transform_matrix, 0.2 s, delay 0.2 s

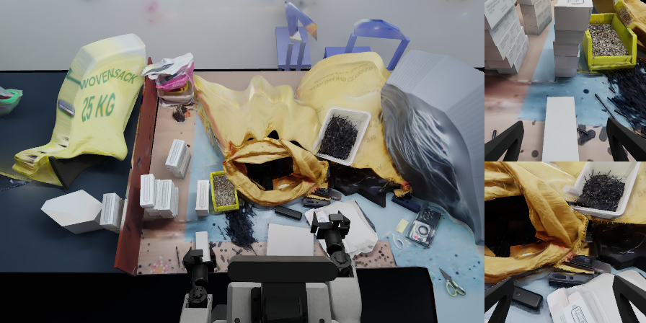R 447 -247 235, 94 0 -34, 1 -100 1, 89. L 349 239 116, 91 7 -40, 8 -100 1, 75. Camera 55 57 1388, 47 1 -88, 0 -100 -1
right matrix: 0.343 0.007 0.939 0.447 0.009 -1.000 0.005 -0.247 0.939 0.007 -0.343 0.235; gripper: 0.089
left matrix: 0.401 0.078 0.913 0.349 0.037 -0.997 0.069 0.239 0.915 0.006 -0.402 0.116; gripper: 0.075

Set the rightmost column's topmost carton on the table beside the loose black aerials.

left matrix: 0.441 0.107 0.891 0.326 0.045 -0.994 0.097 0.238 0.896 -0.002 -0.444 0.093; gripper: 0.076
